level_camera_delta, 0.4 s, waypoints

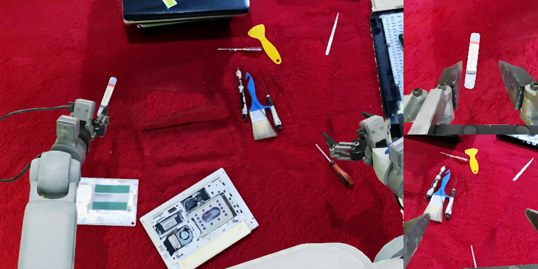R 317 1104 269, -33 68 65, 89 0 45, 101. L -261 1223 340, 12 72 68, 98 1 -18, 40. Camera 1329, 0 98 21, 100 0 0

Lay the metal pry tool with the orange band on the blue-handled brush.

R524502506498499499500 L494524522496506501499
